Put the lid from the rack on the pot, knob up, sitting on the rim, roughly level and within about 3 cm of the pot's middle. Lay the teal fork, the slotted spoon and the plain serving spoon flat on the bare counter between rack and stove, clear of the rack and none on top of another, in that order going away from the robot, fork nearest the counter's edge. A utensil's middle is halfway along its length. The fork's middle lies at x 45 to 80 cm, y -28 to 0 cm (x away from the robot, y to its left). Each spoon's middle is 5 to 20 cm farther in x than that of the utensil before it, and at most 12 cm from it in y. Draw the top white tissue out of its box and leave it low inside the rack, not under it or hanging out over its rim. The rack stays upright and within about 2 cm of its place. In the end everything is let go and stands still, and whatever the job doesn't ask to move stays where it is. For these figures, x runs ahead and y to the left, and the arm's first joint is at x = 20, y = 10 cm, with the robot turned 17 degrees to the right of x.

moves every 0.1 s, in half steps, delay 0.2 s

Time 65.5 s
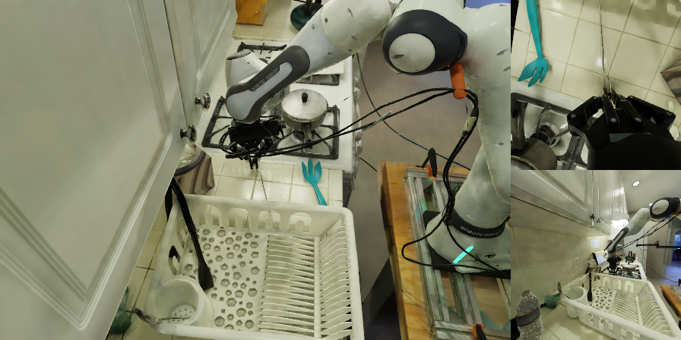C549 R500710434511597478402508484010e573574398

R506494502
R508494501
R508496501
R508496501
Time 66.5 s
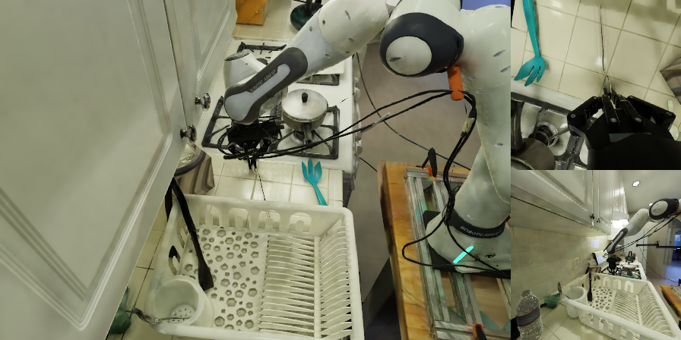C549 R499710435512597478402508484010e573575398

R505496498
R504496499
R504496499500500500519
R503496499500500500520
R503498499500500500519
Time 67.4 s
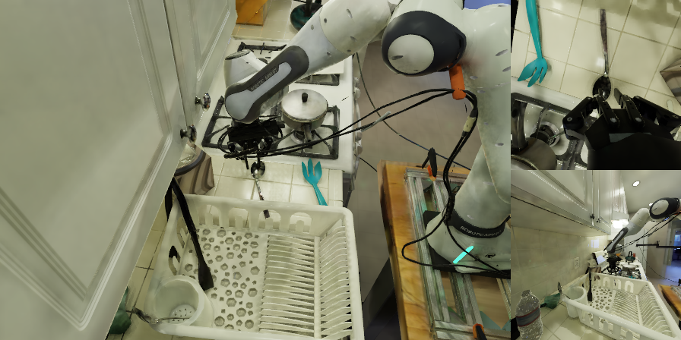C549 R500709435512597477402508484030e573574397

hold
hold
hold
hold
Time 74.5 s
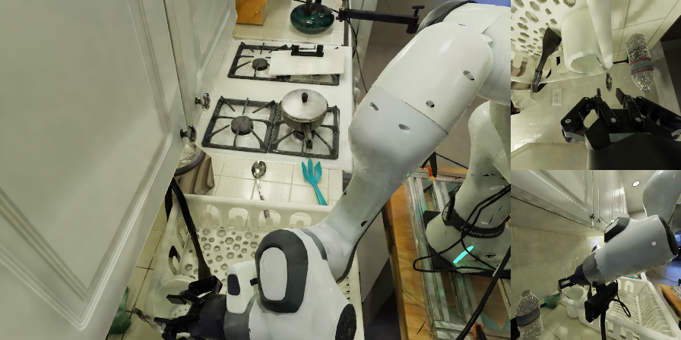C549 R458668309419552527465494407039e580564355

R481514487
R482512490
R486512491
R490510492
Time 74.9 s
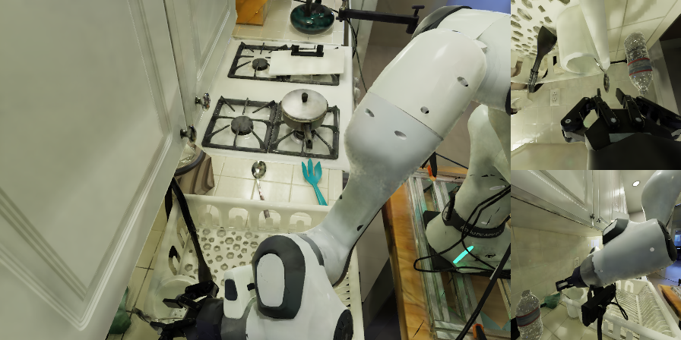C549 R456668308418551526466493406039e578565354

R495506496
hold
hold
R501496503
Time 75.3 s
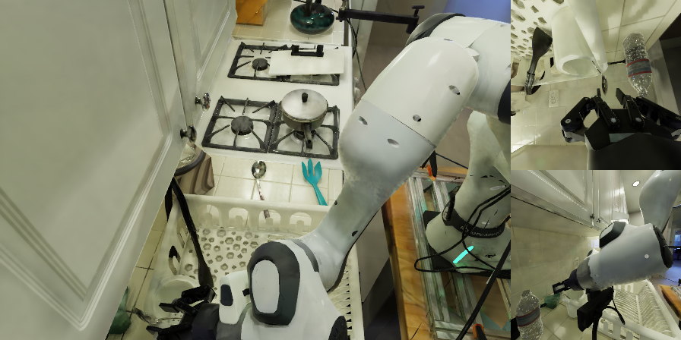C549 R454670307418551526465493406039e576567353

R503496503
R504498501
R504498501
R504498501
R504498501
R504498501
R504498501
R485508507
R471518511503498499500
R462524512504496499500
R459528509
R459532503
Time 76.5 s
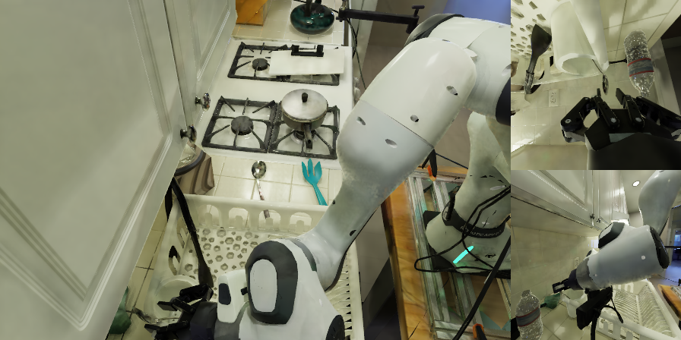C549 R453670308418550527465493406039e576568353

R463532498
R465530497
R468528495
R470526496499496496500
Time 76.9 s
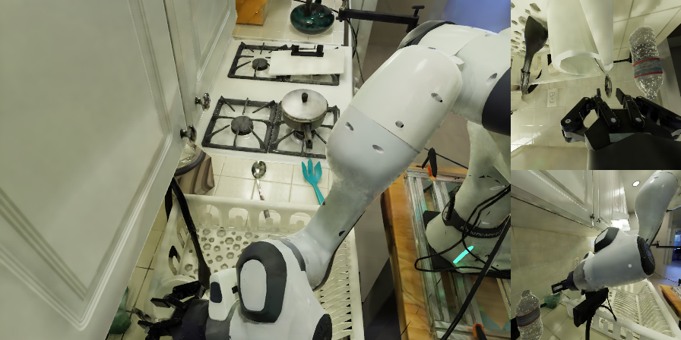C549 R449673310417548528465494406039e573570353

R472522497499496496500
R473522497499496496500
R473522497500496494500
R479520495500496494500
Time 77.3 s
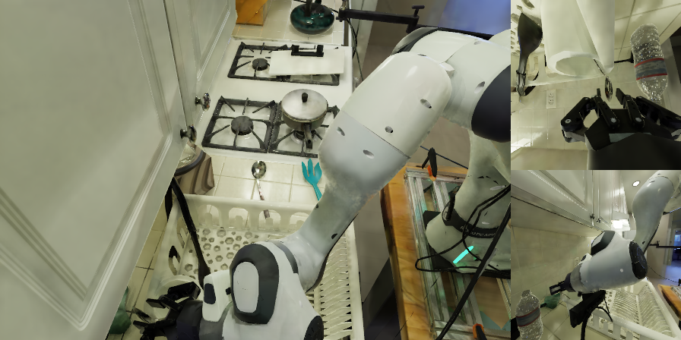C549 R447674310417548528465494406039e571572353

R483518494500494494500
R486518493500494494500
R487516494500494494500
R487514495500494494500
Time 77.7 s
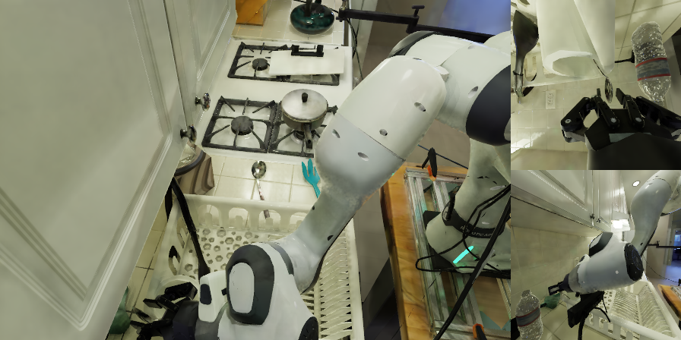C549 R445675311417548528465494407039e570574353

R489514496500494494500
R491514497499496496500
R492510499
R496506499
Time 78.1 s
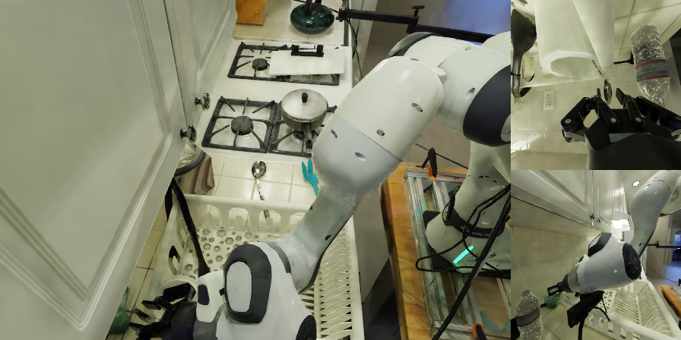C549 R444676310417549527466495406039e570574353

hold
hold
R503498497
R503498497
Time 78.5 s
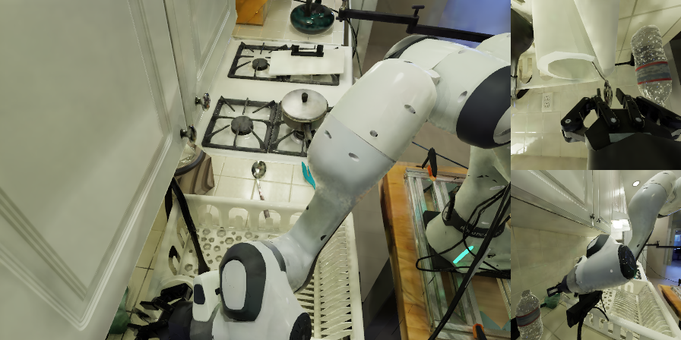C549 R443677310418550526467495406039e569575353

R503498499
hold
hold
hold
hold
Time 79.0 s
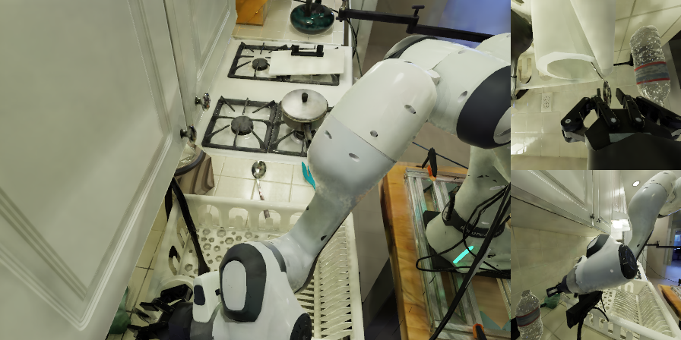C549 R443677310418550526467495406039e569575353

hold
R501498503500502500462
R501498503500502500462
R501498503500502500465
R501498503500502500474
R501498503500502500482
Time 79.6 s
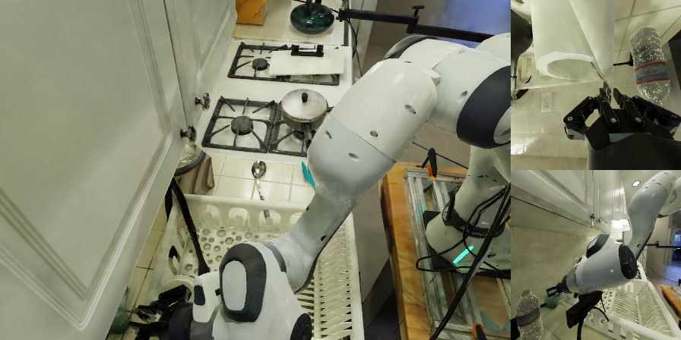C549 R443677310418550526467495406022e569575353

R502498501500502500489
R502498501500500500489
R502498501500500500490
hold
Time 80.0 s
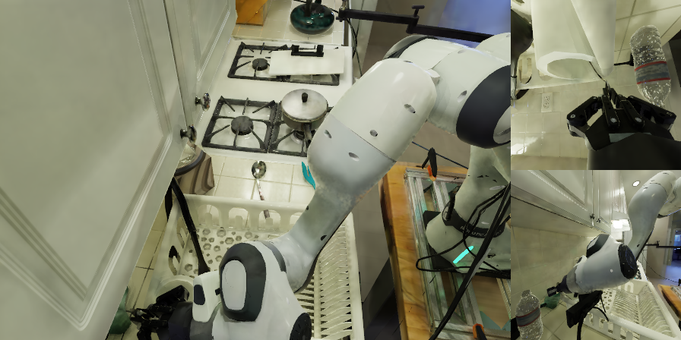C549 R443677310418550526467495406011e569575353

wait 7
R502454501
R502410501
R504368501
R505340504
R513336505
R519344506
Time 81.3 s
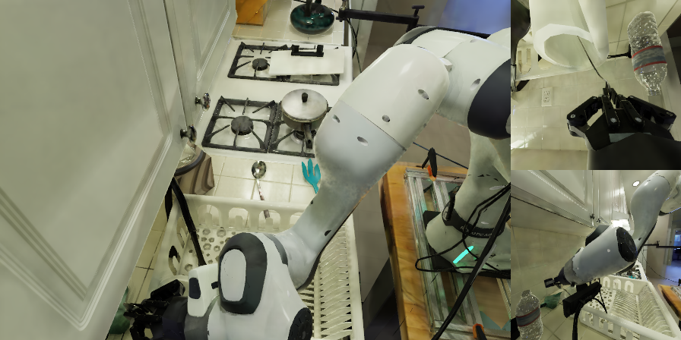C549 R442669309418550526466494406011e571572354

R545392522497506490490
R569436538493514483490
R581470549492520480490
R587488561490522480490
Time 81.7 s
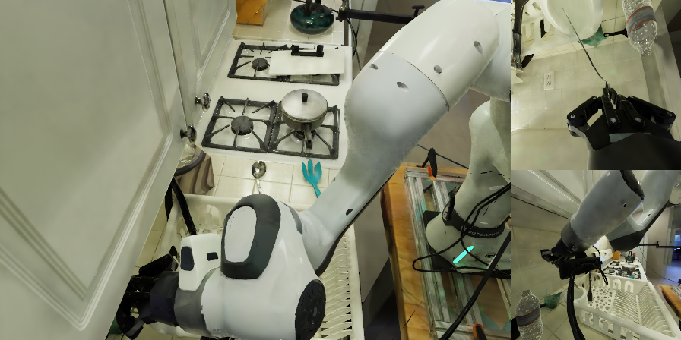C549 R444643309418551528464493407011e581562357

R589492568488526479490
R584494569487524481490
R582496575487524481490
R581500578487524483490
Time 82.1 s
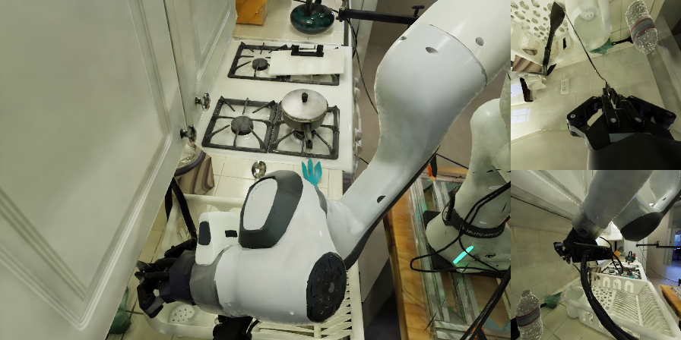C549 R455641316428561533453492412011e589556359

R580504580485526482490
R580506580484526484490
R580506580482524483490
R579506578482524483490
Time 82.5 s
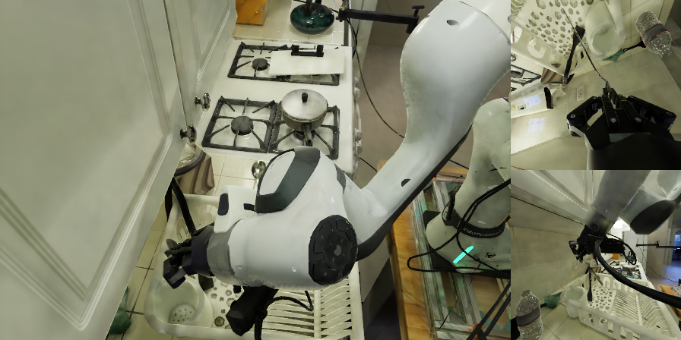C549 R464642325437569536443490419011e596552362

R577504577482522485490
R575504576479522487490
R572502575479522487490
R570502575479522488490
